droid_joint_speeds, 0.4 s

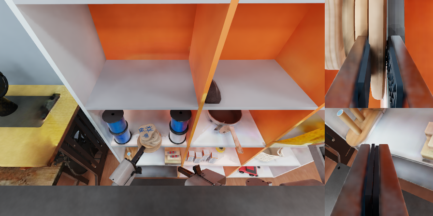R joints -60 64 -10 -114 -26 51 101, 261 -85 -45, 53 64 -55, 45 -76 -46, 0. L joints -52 -96 131 -95 -5 -23 122, 341 99 5, 87 -50 0, 0 0 -100, 9. Torso joints 13. Base. Camera 62 0 660, 64 0 -77, 0 -100 0

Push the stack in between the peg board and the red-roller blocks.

[0.00, 0.00, 0.00, 0.00, 0.00, 0.00, 0.00, 1.00, 0.01, -0.01, 0.01, -0.02, -0.02, 0.02, 0.02, 1.00, 0.000, 0.000, 0.000, 0.000]
